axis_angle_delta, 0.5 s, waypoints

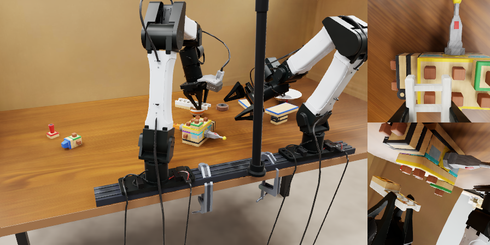R 204 -74 116, 17 89 -42, -94 2 -34, 95. L 256 24 122, -14 -21 -97, -65 76 -7, 31. Camera -722 420 517, 87 -30 -40, -33 -95 -1

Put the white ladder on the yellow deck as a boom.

right position: 0.0 0.0 0.0; rotation: 0.04 0.64 0.77 0.1; gripper: 9.6
left position: -0.2 -0.4 -2.1; rotation: 0.07 0.88 -0.46 2.3; gripper: 0.0
